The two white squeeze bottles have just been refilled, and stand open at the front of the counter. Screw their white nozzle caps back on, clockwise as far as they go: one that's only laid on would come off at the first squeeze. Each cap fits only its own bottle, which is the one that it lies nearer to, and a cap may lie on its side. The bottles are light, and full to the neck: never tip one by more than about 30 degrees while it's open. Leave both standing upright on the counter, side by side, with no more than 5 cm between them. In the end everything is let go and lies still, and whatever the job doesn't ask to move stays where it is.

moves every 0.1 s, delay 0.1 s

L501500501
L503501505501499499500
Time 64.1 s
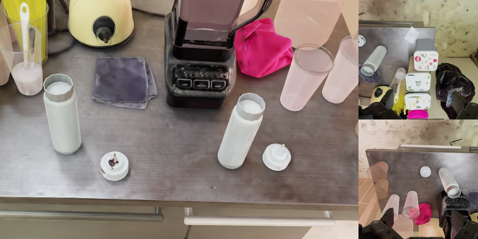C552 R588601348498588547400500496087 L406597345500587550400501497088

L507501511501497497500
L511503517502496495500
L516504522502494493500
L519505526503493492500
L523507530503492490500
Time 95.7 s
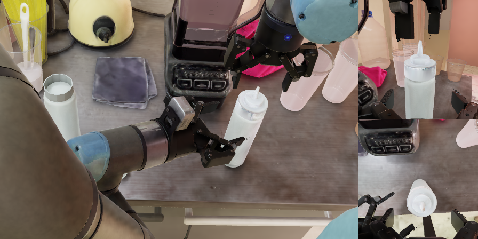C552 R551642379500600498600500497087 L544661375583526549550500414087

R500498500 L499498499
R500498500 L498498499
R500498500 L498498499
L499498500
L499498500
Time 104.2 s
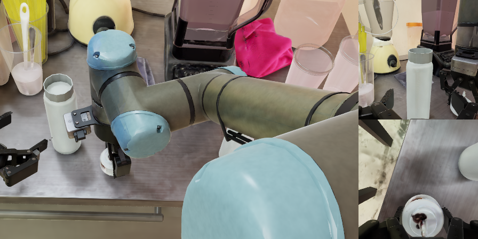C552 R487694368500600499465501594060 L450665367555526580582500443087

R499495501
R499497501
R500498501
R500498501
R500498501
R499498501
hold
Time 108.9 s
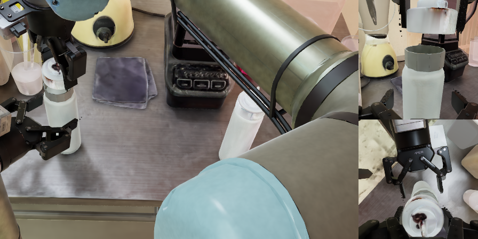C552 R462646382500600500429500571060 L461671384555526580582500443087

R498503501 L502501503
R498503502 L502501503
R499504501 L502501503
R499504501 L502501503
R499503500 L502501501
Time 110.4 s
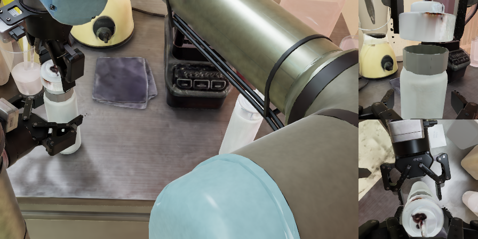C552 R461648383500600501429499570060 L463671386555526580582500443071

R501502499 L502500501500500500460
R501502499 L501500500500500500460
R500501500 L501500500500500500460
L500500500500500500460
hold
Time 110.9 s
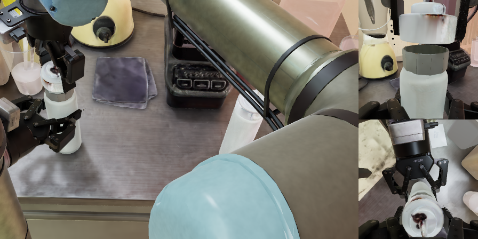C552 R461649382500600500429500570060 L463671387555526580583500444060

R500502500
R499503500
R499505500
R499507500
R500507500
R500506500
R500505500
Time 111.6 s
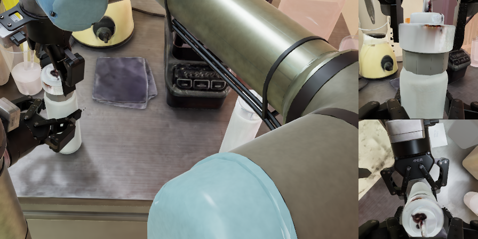C552 R461651382500600500429500570060 L463671387555526580583500444060

R500505500
R500505500
R500504500
R500504500
R500504500
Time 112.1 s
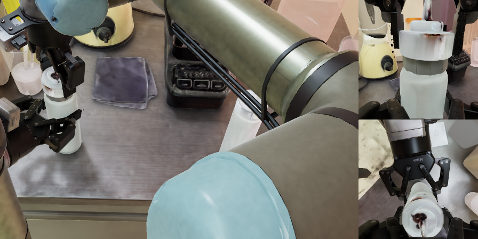C552 R460653382500600500429500570060 L463671387555526580582500443060

R500503500
R500503500
R500503500
R500504500
R500503500
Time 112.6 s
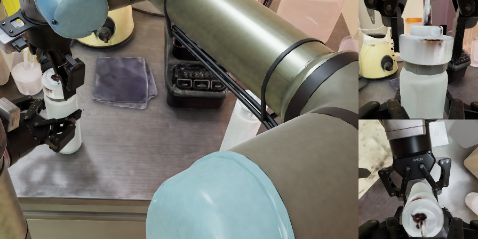C552 R460654382500600500429500570060 L463671387555526580582500443060

R500504500
R500504500
R500504500
R500503500
R500503500
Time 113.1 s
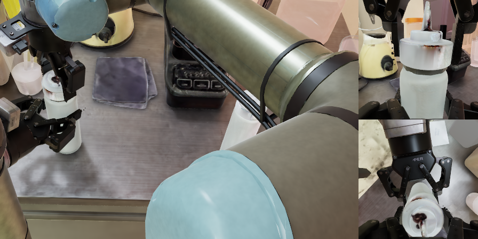C552 R460655382500600500429500570060 L463671387555526580582500443060

R500503500
hold
hold
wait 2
R500501500500508500490
R500502500500517500490
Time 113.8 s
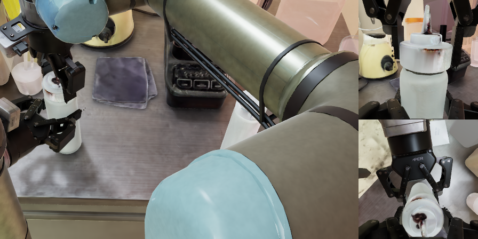C552 R460656382500600500430500572060 L463671387555526580582500443060

R500502500500523500490
R500502500499523500490
R500502499499523500490
R500502499500523500490
R500501500500523500490
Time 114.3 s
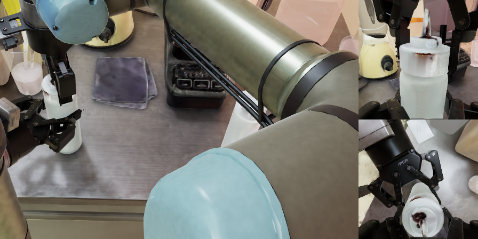C552 R461657382500600500464500593059 L463672387555526580583500444060

R500500500500523500490
R500500499500523500490
R500500500500524500490
R500500500500524500490
R500499500500523500490
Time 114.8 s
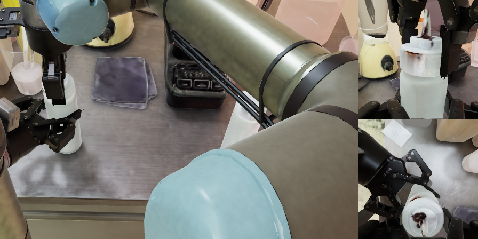C552 R461657382500600500497500600059 L463671387555526580583500444060

R500499500500536500490
R500499499500550500490
R499499499500560500490
R499499500500560500490
R499499500500559501490
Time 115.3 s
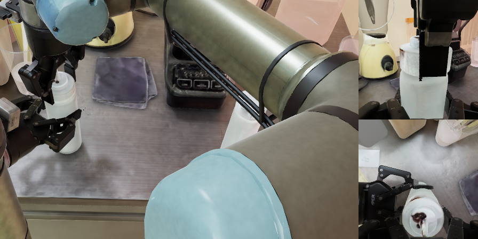C552 R460657382501600500566500575060 L463671386555526580582500443061

R500499500500559501490 L500501500500500500460
R500499500500537500490 L500500500500500500460
R501499501500516500490 L500500500500500500460
L500500500500500500460
L500500500500500500460
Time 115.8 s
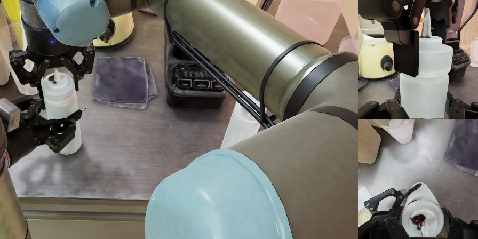C552 R460657382500600500594500533060 L463672386555526580582500443060

L500500500500500500460
hold
hold
hold
L500500500500500500528
L500500500500500500528
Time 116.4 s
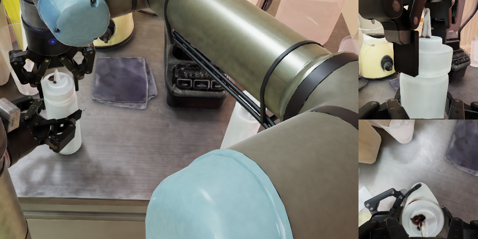C552 R460657382500600500594500533060 L463671386555526580582500443060

R501498500 L500499500500500500528
R500498499 L500498500500500500521
R499492499 L500492500500500500509
R499487500 L500487500
R499484500 L500485500
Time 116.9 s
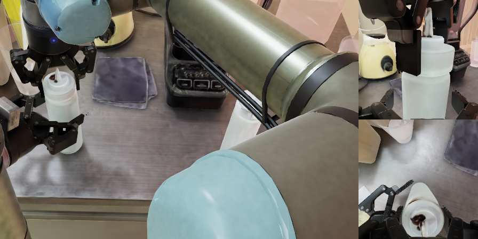C552 R461654382500600499594500533060 L463669387555526580582500443087

R499486500 L500487500
R499492500 L500492500
R498496501 L500496500
hold
hold
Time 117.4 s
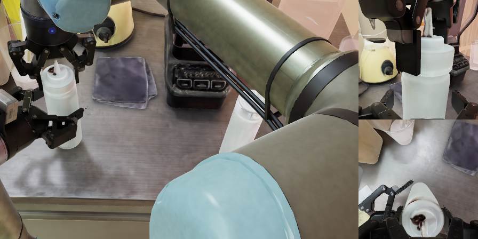C552 R460651382500600500594500533060 L463666387555526580582500443087

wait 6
L488494483
L468484452
L461480439
L475487460
L493496488
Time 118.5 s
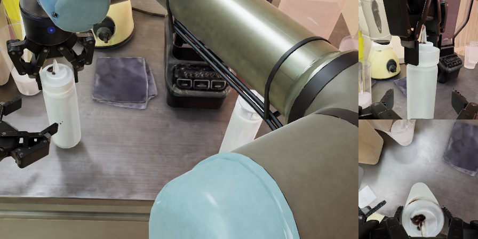C552 R460651382500600500594500533060 L452661370555526580582500443087

hold
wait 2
R506499501500503500490
R520499505500510500490
R541498510500520500490
R561496513500530500490
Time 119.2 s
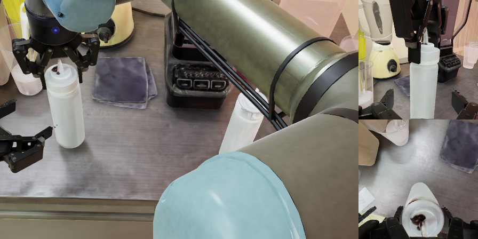C552 R469651384500600500598500517060 L452661371555526580582500443087

R576496512500537500490
R586497508500542500490
R591499503500545500490
R590501497500547500490
R585503492500545500490
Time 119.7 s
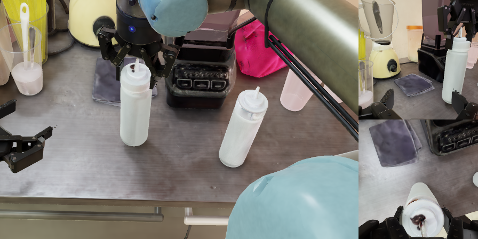C552 R508651384500600499587500451060 L452661371555526580582500443087

R575504488500542500490
R563505486500535500490
R547505487500528500490
R530503490500517500490
R513501495500508500490
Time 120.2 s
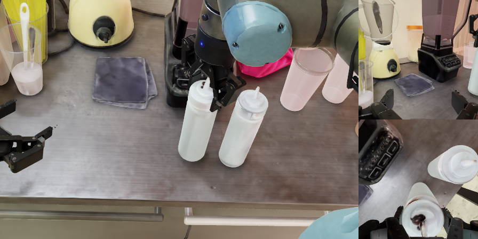C552 R530652379499600499557500418060 L452661371555526580582500443087

R504500498
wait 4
R501502500
R501505500
R500506500
R500507500
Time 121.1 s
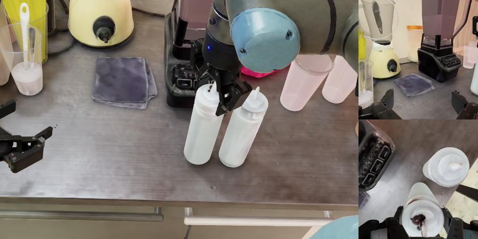C552 R531654378499600500556500417060 L452661371555526580582500443087

R500506500
R500506500
R500505500
R500506500
R500504500
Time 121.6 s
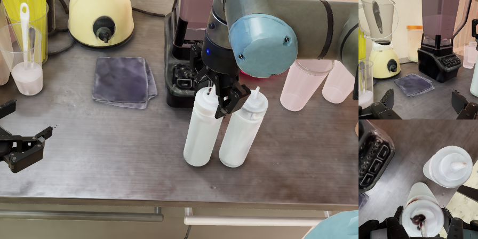C552 R531656378499600500556500417060 L452661371555526580582500443087

R500503500
hold
hold
R500501500500500500520
R500501500500500500520
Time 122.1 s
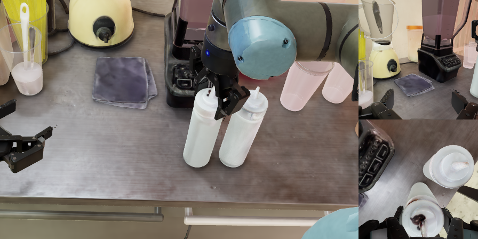C552 R531656378499600500556500417060 L452661371555526580582500443087

R500495500500500500520
R500488500500500500514
R500483500
R500481501
R500482500
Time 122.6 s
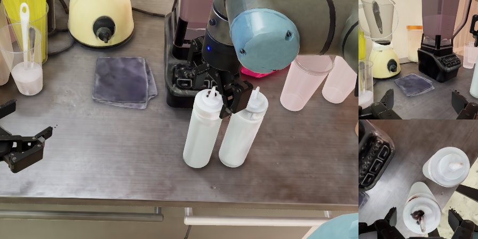C552 R531652378499600499556500417080 L452661371555526580582500443087

R500481501
R500482500
R500481501
R500482500
R500481501
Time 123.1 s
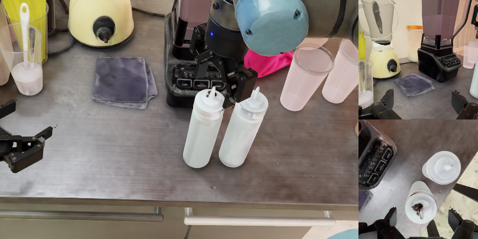C552 R531644378499600499556500417080 L452661371555526580582500443087

R500482500
R499481501
R499482500
R499481500
R500482500501500500507
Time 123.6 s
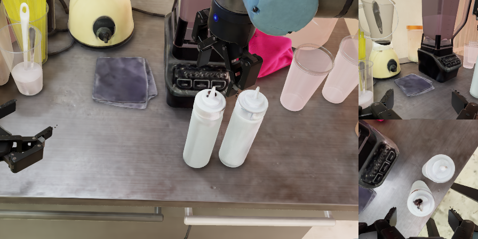C552 R531637378499600499556500417080 L452661371555526580582500443087

R500481500501500500507
R499482500500500500507
R499482500
R499488500
R500495500
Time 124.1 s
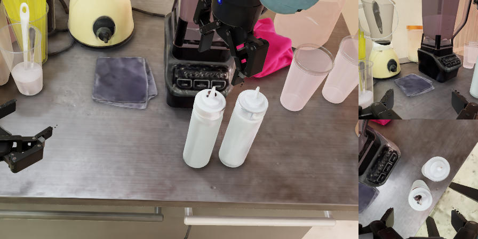C552 R531630378499600499556500417087 L452661371555526580582500443087

hold
hold
hold
hold
hold
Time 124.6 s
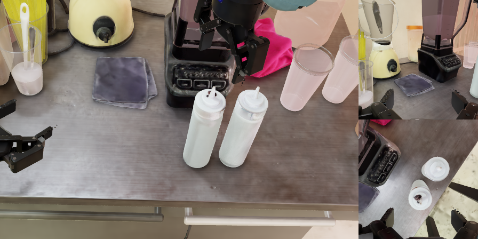C552 R531630378499600499556500417087 L452661371555526580582500443087

hold
hold
hold
hold
hold
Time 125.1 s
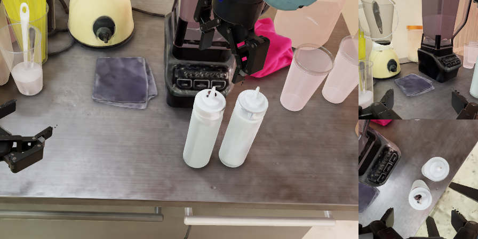C552 R531630378499600499556500417087 L452661371555526580582500443087

hold
hold
hold
hold
hold
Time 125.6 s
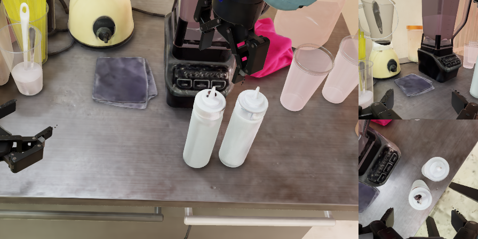C552 R531630378499600499556500417087 L452661371555526580582500443087

done
